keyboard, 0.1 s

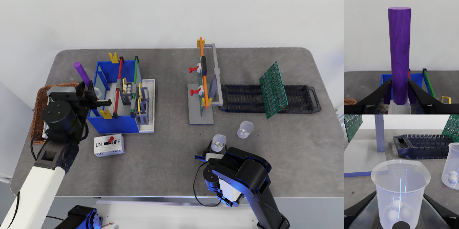R 169 838 314, 18 18 97, 98 0 -18, 48. L -266 525 389, 0 18 98, 100 0 0, 18. Camera 870, -2 88 48, 100 2 0

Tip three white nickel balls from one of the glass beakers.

R> a2 r20 w1 x44 L> x18
